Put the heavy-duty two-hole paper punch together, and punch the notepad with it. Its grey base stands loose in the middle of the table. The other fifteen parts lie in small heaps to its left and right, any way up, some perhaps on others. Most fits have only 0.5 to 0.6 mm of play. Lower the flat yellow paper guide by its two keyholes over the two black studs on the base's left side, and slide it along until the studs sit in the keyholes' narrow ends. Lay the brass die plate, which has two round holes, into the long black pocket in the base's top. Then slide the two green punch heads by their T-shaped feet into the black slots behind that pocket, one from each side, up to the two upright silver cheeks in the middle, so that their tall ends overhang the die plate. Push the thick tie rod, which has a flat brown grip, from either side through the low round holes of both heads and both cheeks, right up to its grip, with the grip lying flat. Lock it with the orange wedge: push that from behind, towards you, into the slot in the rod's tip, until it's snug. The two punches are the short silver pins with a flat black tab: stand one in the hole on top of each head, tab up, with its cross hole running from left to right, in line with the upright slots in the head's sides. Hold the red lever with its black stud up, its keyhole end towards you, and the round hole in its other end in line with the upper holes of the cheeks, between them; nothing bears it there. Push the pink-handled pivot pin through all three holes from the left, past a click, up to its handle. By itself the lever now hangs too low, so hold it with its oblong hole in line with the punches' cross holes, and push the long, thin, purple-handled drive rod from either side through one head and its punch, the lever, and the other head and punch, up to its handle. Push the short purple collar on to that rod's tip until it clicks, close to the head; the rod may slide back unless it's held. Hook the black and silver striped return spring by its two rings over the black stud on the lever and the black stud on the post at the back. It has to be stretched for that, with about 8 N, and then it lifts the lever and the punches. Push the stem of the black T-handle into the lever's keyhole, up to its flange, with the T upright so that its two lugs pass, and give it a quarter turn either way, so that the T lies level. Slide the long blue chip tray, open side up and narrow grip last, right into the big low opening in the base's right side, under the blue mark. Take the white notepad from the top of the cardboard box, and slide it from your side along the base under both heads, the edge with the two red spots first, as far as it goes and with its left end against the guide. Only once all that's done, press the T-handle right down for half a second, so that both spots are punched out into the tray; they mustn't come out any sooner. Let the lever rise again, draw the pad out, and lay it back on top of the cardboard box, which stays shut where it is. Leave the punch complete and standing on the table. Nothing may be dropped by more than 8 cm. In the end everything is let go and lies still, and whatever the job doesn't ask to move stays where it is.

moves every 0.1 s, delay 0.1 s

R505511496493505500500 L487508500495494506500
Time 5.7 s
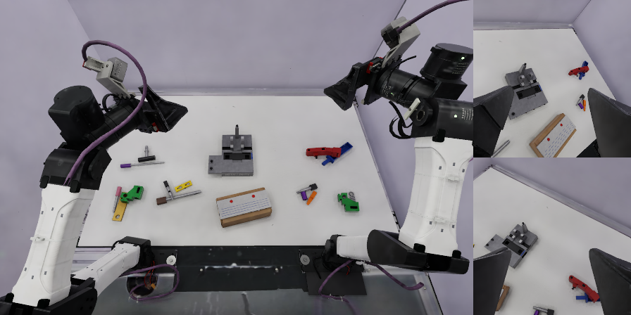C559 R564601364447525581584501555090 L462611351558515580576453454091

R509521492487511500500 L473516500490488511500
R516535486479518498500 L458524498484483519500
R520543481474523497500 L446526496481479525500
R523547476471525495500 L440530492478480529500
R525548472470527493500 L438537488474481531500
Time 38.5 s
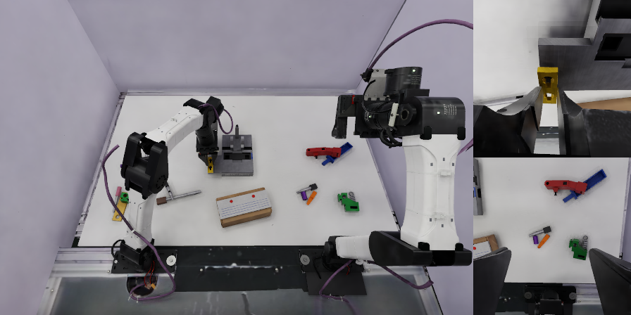C559 R579631348501578563600499500090 L476701363505600499600495503020

L500496500502502497490
L500496500502502497490
L499496500
L499496500
L498495501
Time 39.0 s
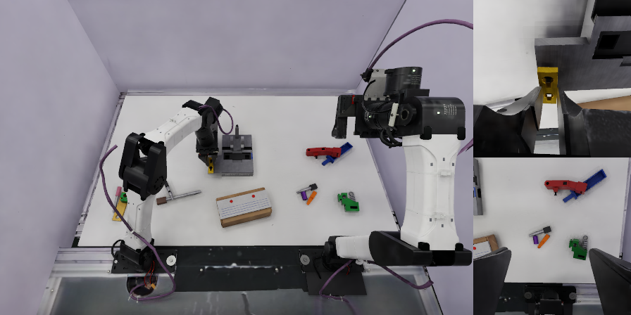C559 R579631348501578563600499500090 L476701363508600500600492502020

L499496501
L500497500
L500498499
L500498499
L500498499
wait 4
L501500499
L502500499
L502500500
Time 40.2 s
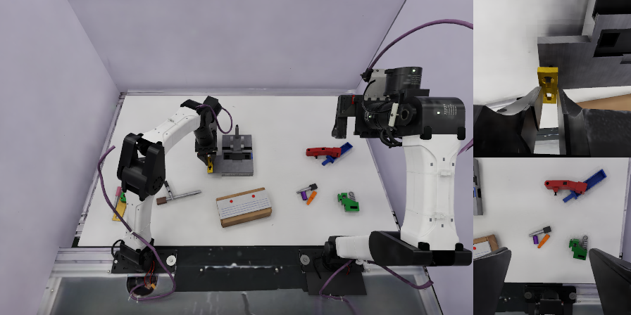C559 R579631348501578563600499500090 L476700363508600501600492501020

L502500500
L502501500
L502501500500501500490
L502501500
L502501500
L502502501
L501502501499500500490
L501502501
L501503501
L501504500
L500506499
L501506499
L501506499
L502506499
L502506499
L503506499
L503506499
L503506499498501501490
L503507499
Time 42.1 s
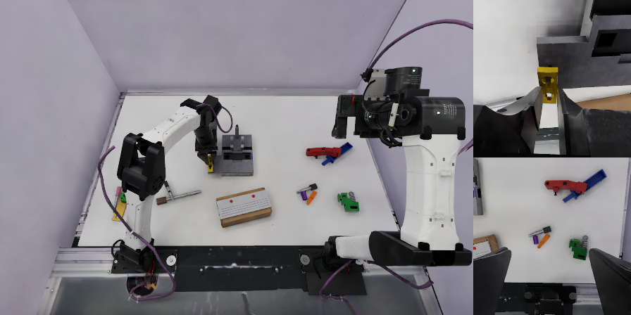C559 R579631348501578563600499500090 L476700364508600501600492501020

L503508499498501502490
L502508498498500503490
L500506498499500503490
L500506499499500504490
L499507499499500504490
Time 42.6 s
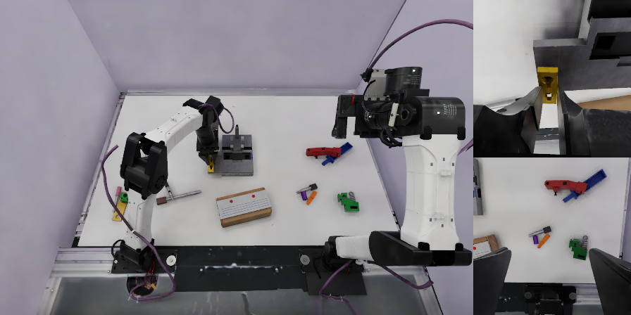C559 R579631348501578563600499500090 L477701364507600500600493500020

L499508499499499506490
L499509499499499506490
L499510498499499507490
L499509498499499506490
L499509498499499504490
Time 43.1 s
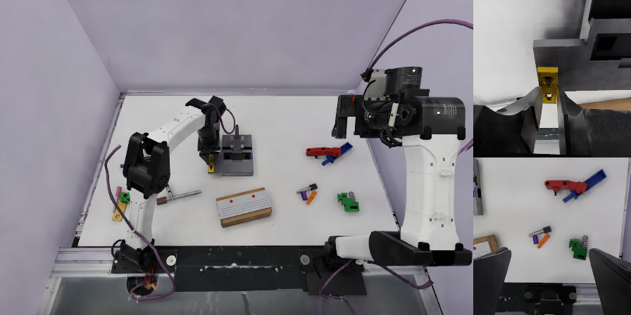C559 R579631348501578563600499500090 L477701364503600500600497500020

L499509498499499503490
L499509498498498502490
L499509498498498502490
L499509498498499502490
L499509499
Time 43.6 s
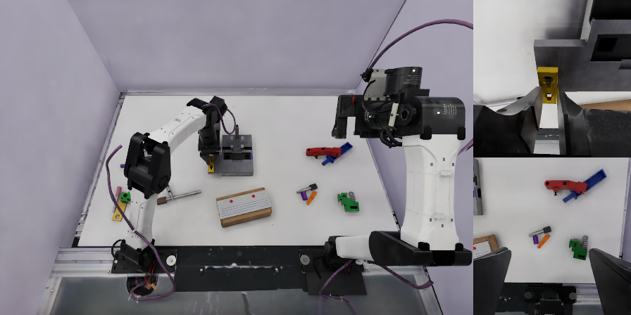C559 R579631348501578563600499500090 L477701364502600500600498500020

L499509498
L499502498
L499495497
L499493497499499502490
L499491496
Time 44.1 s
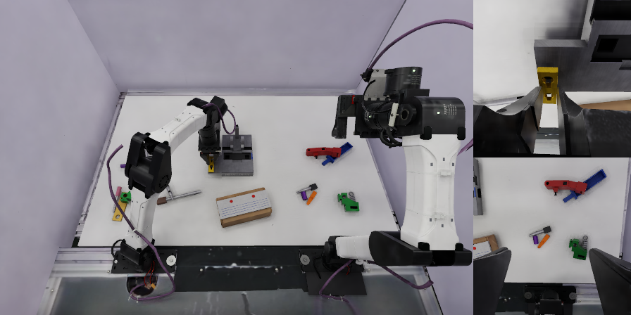C559 R579631348501578563600499500090 L477701364501600499600499500020

L499491497
L498491499
L498491501
L498492502
L498492502
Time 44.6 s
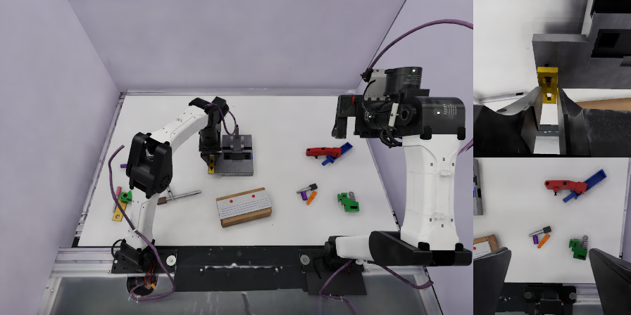C559 R579631348501578563600499500090 L477700362500600498600500501020

L498493502
L498494501
L498495501
L499495501
L499495501
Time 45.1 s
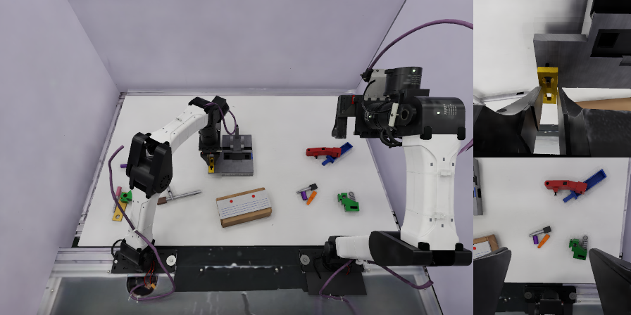C559 R579631348501578563600499500090 L477700363499600498600501501020

L500496501
L500496501
L500496501
L500496501
L500496500
L501497500
L501497501
L500497500
L500497500
L500497500
hold
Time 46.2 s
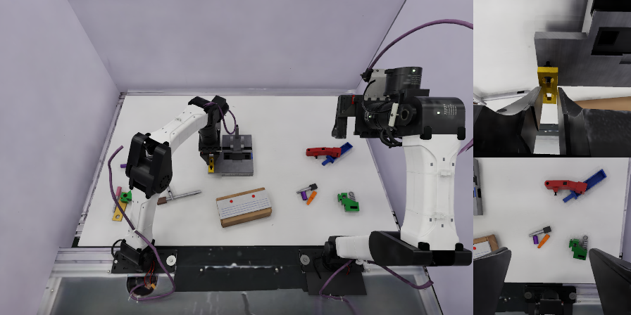C559 R579631348501578563600499500090 L477699363499600499600501501020

hold
hold
L500502500
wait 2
L500502500
L501504500499500505490
L502506501499500510490
L502507502499500510490
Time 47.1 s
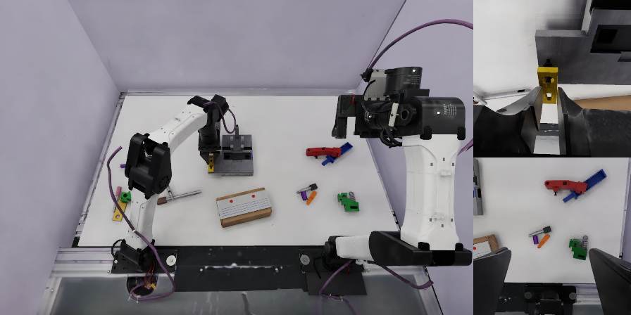C559 R579631348501578563600499500090 L477697363499600500600501501020

L501513499498500509490
L497519495495500507490
L495519495495499505490
L496518496495500504490
L497518497495500504490
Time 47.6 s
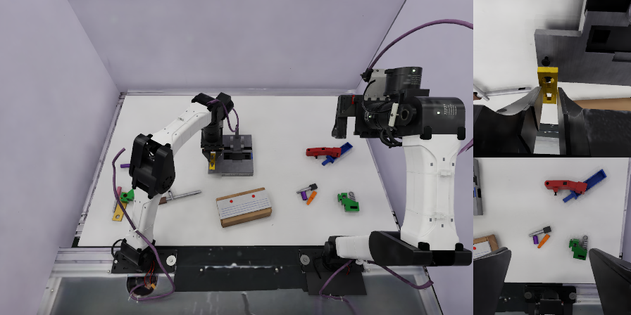C559 R579631348501578563600499500090 L478695364494600503600506501020

L497518497496500504490
L498513498497500503490
L499505499
hold
hold
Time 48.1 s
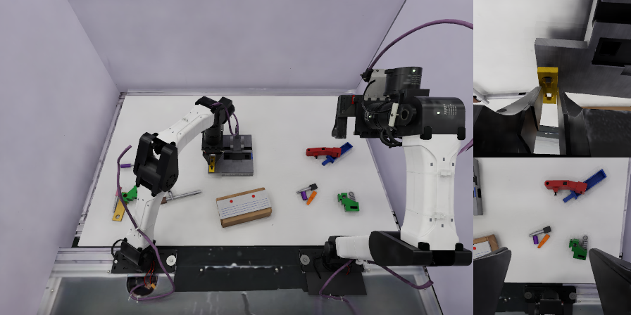C559 R579631348501578563600499500090 L478700364490600499600510501020

hold
L500499498
hold
L501498499
L501497501
L501497501
L501497501
L501497501
L501497501
L501497501
L501497501
L501497501
L501497501
L501497501
L501497501
L501497501
L501497501
L500497501
L500498501
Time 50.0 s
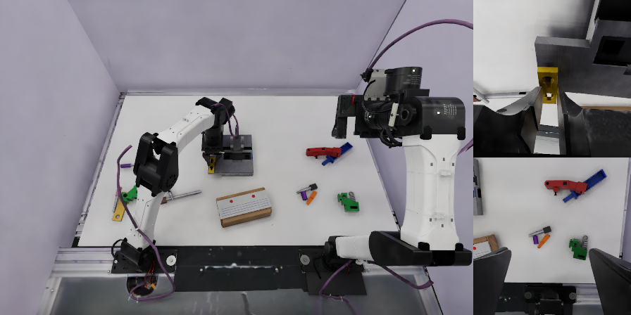C559 R579631348501578563600499500090 L477701363490599498599510501020

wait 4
L499501501
L498501502
L498502502
L499502502
L499502501
L499502501500499500490
L499503501
L499503501
L499503500
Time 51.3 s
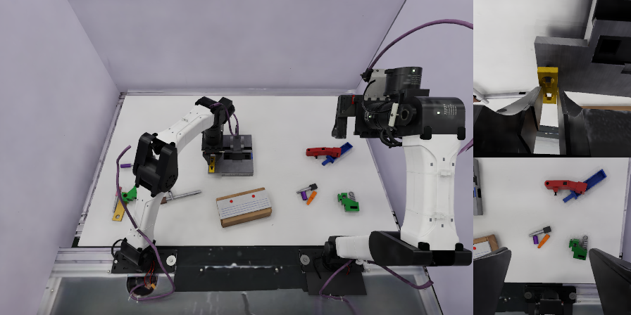C559 R579631348501578563600499500090 L478700363490600499600510501020

L499503499
L499503499
L499504499
L499503499
L499503499
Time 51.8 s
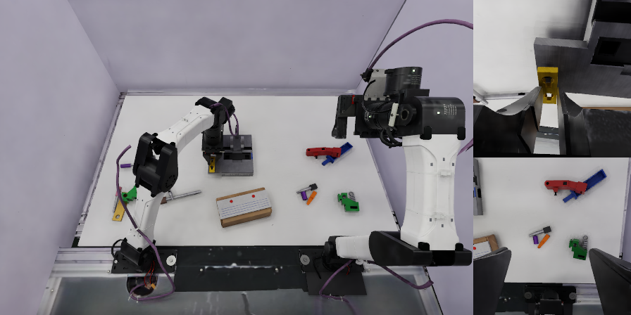C559 R579631348501578563600499500090 L478701364491600499600509501020

L499502499
L498502500
L498502500
L498502500
L498502500
L498502500
L497502500
L497502500
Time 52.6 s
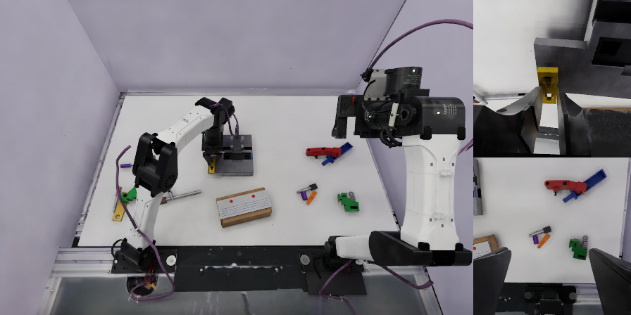C559 R579631348501578563600499500090 L478701363491600499600509502020

L497502500
L497502500
L497503499499500499490
L497503499
L497504500500501499490
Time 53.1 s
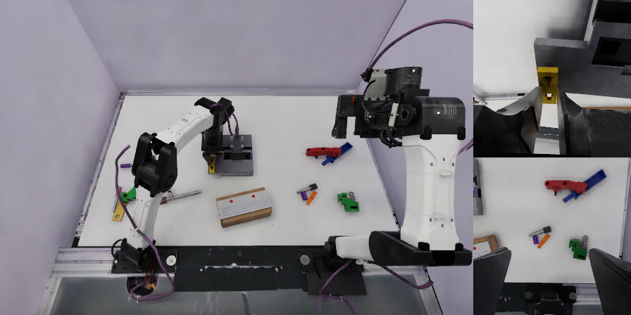C559 R579631348501578563600499500090 L477701363492600499600508502020

L499505500500501499490
L500502501500501498490
L500500501
L501498502501501496490
L503498502501501494490
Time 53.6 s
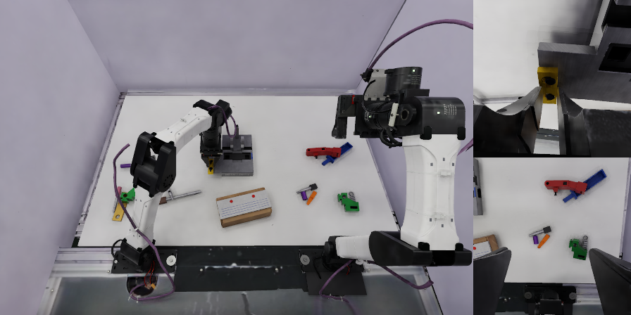C559 R579631348501578563600499500090 L476703363492600498600508503020

L503500502501502493490
L504500502501502493490
L504500502501502495490
L504500502501502496490
L504500502501502497490
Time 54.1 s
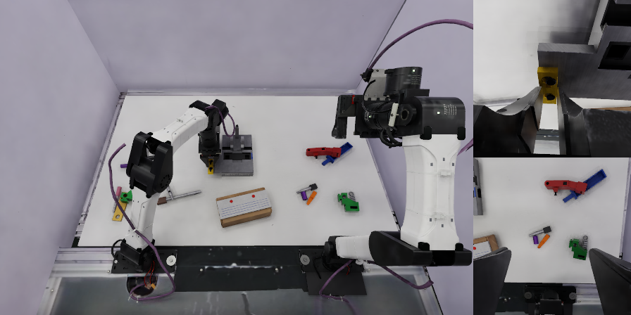C559 R579631348501578563600499500090 L476703363497600498600503503020

L504500502
L504500502
L503500502
L503500502
L503500502
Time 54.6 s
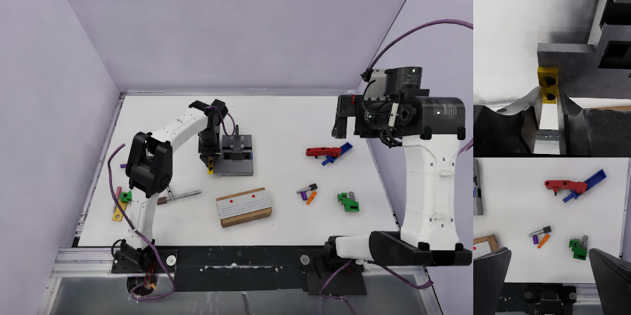C559 R579631348501578563600499500090 L476703363498600498600502501020

L503500502
L503500502
L503500502
L502500502
L502500502
L502500502
L502500502
L504500502
L505500502
L505500504
L504500506500499500490
L503500508
L504500510
L502501509
